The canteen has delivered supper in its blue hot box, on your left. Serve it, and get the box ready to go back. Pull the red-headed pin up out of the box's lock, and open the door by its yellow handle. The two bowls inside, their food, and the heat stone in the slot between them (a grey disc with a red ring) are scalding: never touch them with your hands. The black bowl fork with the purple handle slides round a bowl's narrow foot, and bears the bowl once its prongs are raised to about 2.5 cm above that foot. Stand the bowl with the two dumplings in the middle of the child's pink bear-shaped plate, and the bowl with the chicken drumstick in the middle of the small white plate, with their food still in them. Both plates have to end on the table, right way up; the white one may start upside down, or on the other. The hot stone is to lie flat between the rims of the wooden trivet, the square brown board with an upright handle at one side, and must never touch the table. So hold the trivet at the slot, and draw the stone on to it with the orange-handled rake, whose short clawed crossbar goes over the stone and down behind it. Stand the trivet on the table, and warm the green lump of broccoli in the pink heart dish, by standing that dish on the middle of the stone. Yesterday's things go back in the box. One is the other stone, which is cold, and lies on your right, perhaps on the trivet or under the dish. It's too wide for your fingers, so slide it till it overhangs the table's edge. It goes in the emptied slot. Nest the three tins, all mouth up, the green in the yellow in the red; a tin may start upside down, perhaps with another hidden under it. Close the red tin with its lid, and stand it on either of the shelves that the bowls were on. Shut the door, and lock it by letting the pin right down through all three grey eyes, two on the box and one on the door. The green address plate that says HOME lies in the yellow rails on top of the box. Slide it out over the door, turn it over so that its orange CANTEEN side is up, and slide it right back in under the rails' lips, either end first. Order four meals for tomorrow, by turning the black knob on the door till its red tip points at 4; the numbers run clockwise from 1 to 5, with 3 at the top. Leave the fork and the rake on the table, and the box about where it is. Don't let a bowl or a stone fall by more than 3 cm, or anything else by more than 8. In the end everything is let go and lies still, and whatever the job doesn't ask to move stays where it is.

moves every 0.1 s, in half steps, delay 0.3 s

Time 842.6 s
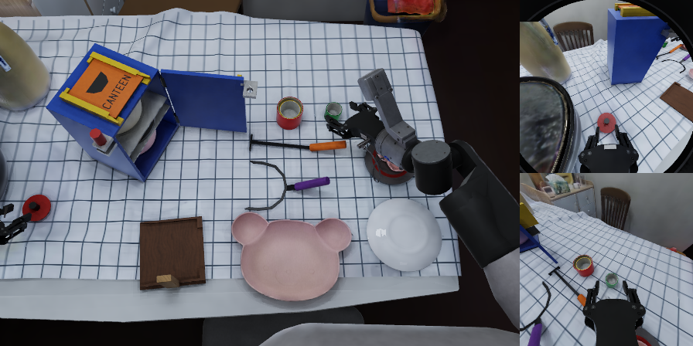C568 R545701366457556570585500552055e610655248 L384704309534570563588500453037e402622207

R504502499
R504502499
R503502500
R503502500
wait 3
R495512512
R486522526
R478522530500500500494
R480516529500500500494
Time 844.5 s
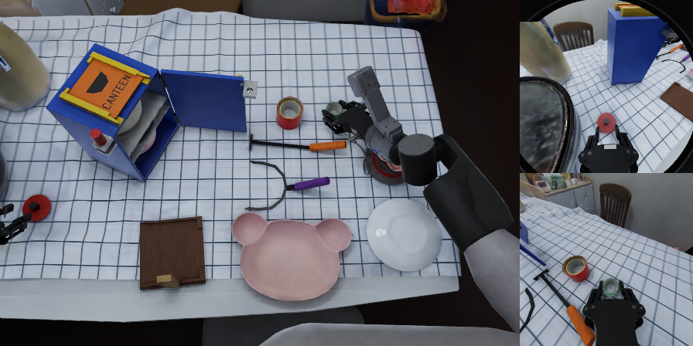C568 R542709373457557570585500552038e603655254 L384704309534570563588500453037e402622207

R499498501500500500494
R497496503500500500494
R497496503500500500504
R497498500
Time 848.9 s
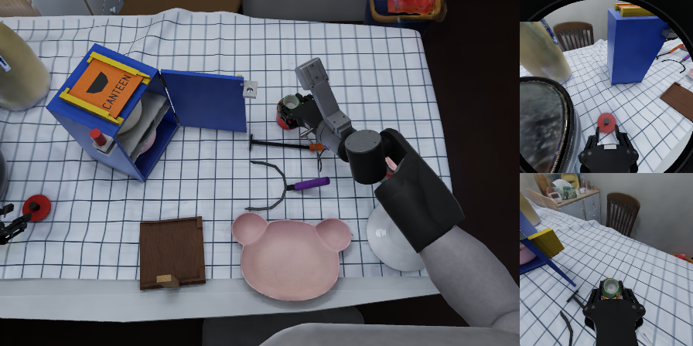C568 R518699371457555571585500552036e590658256 L384704309534570563588500453037e402622207

R500502500500500500508 L513526523500500500494
L515528526500500500492
L513524526500500500495
L507516520500500500495
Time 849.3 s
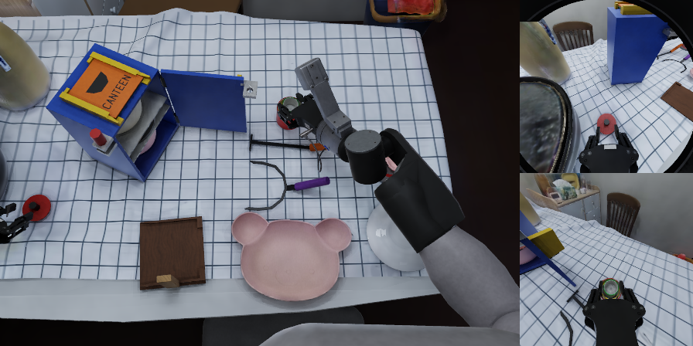C568 R517699371457555571585500552042e590658256 L385706311534570563588500453034e403623208

L506512516
R509482484 L504506507500498500494
R519462467 L501502501500498500489
R523460469501498501500 L500500500500500500489
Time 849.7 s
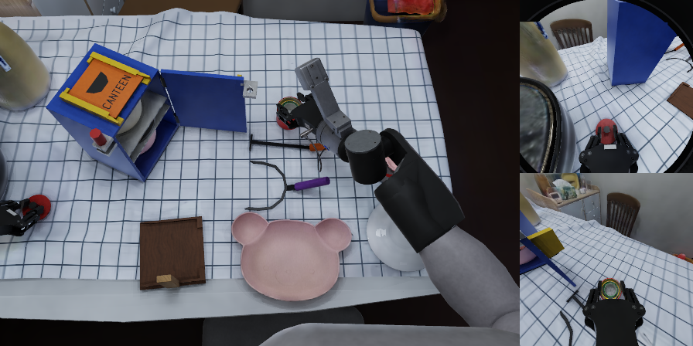C568 R518699371457555571585500552044e591658256 L387710315534570563588500453028e404627212

R521470473 L500500500500500500489
R524490479501488499500 L500500500500500500490
R525504483504478499500 L500500500500500500492
R542512481504466499500 L500500500500500500492
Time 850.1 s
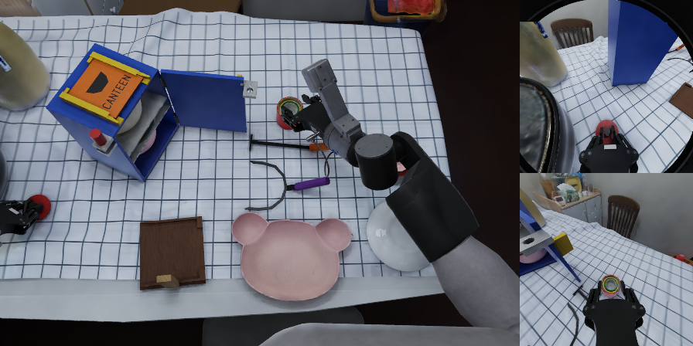C568 R520693366456554571585500553044e594659253 L387711315533570563588500453018e404628212

R550510475503456497500 L499500499500500500495
R564504475503452495500 L499500499500500500495
R561496475502450496500 L500500500500500500504
R569500479500450494500
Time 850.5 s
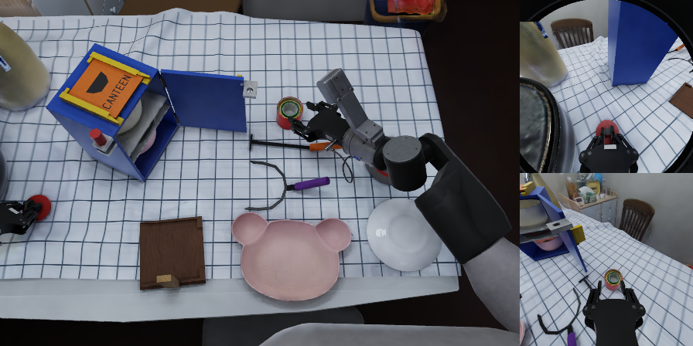C568 R524693360440552561571500570044e606654252 L387711316533570563588500453015e404628212

R571504480499450493500
R572518484496456490500
R567528491497462487500
R554530498498474489500e482482537
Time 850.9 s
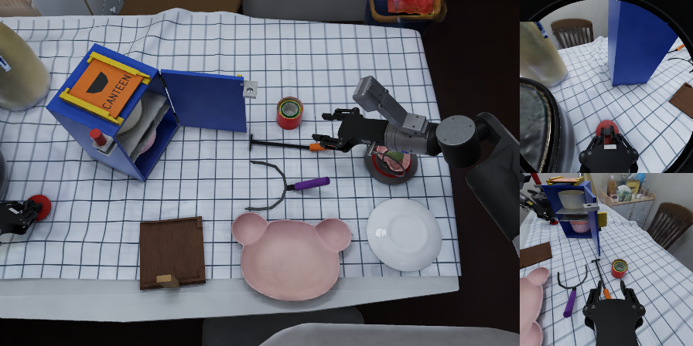C568 R534694352422553532538500592044e617645258 L387711316533570563588500453015e404628212

R537526502499484490500
R521518500499490493500
R514512501499492496500
R507504502
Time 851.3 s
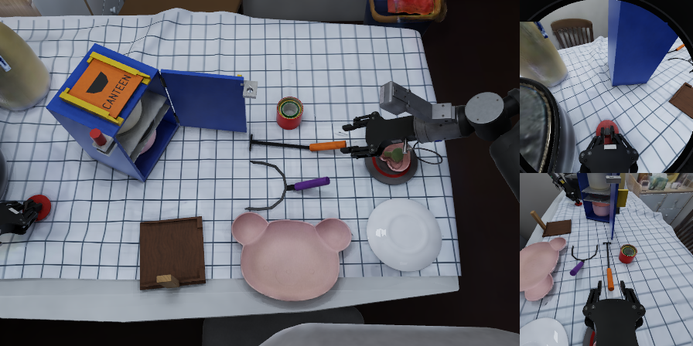C568 R546700349421560511513500599044e616639266 L387711316533570563588500453015e404628212

R503500503
hold
hold
hold
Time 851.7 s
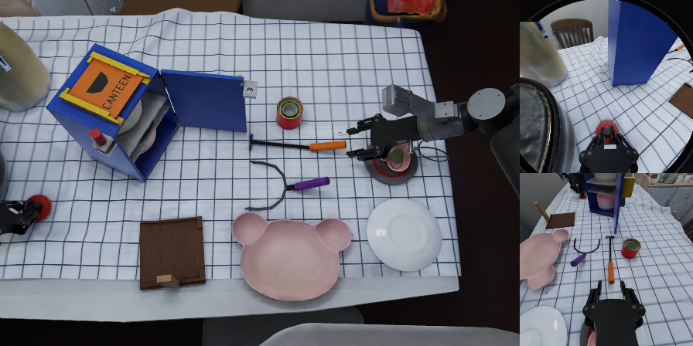C568 R549702348422562507509500600044e614638269 L387711316533570563588500453015e404628212

L500474500
L500448500
L501444499
L504456496500502500500
L522466489503504495500
L536466487507504493500
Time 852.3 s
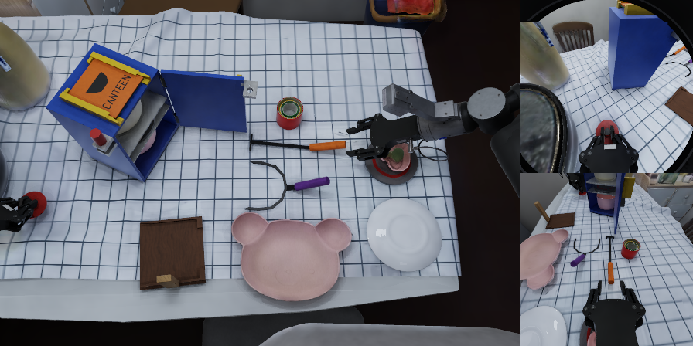C568 R549702349422562507509500600044e614638269 L387704316533570563589500454015e403624210

L564460478511504488500
L582450475514504482500
L599450476514506482500
L607450479514504482500
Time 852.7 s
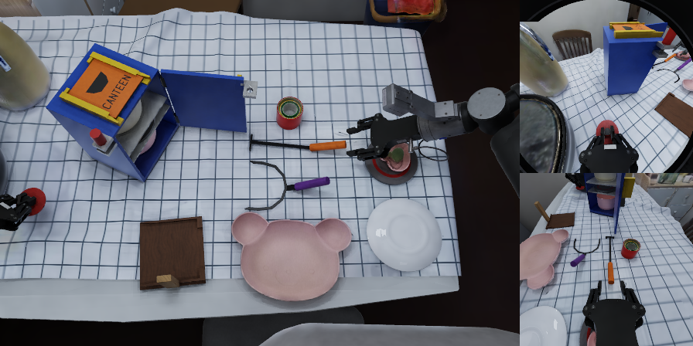C568 R549702349422562507509500600044e614638269 L393696314537566565588498452015e402620204

L615456488511504482500e537528446
L618464494509504484500e538532458
L620472509509502486500
L622480514506502486500
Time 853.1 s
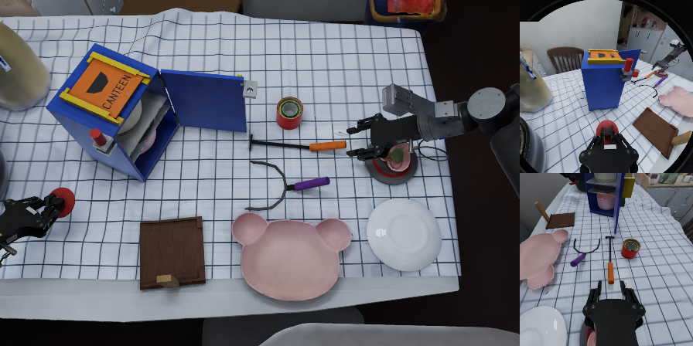C568 R549702349422562507509500600044e614638269 L413686310547554570585492449015e407622192

L626492522503502489500
L623496530502500490500
L624504537499502493500
L621508543497502497500
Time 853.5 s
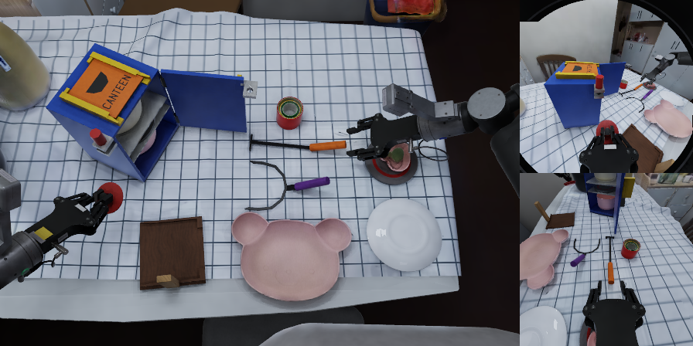C568 R549702349422562507509500600044e614638269 L437682312552546572584487448015e413628188

L617510551496500501500e525564553
L616512555496500501500e536574562
L612510563497500503500
L608512567495500507500
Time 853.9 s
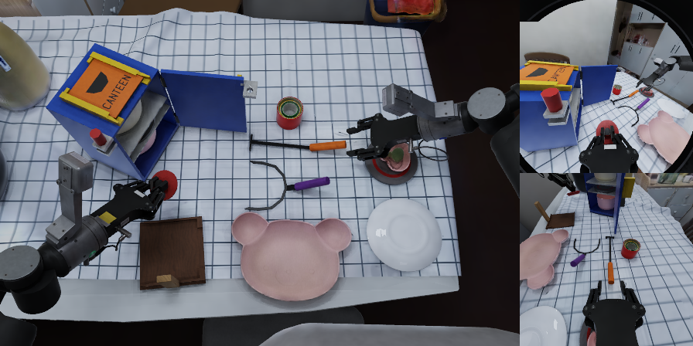C568 R549702349422562507509500600044e614638269 L460685320552547571584483449015e415636194

L605514573492500509500
L605514576494500511500
L603510580494500514500
L601510581492500515500
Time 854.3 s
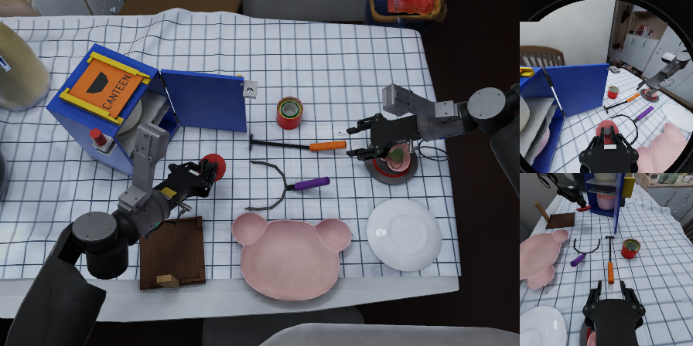C568 R549702349422562507509500600044e614638269 L482690332549553569586485451015e424650209

L589504579493500517500
L578502573493500519500
L559498557495500515500
L546496542498502510500
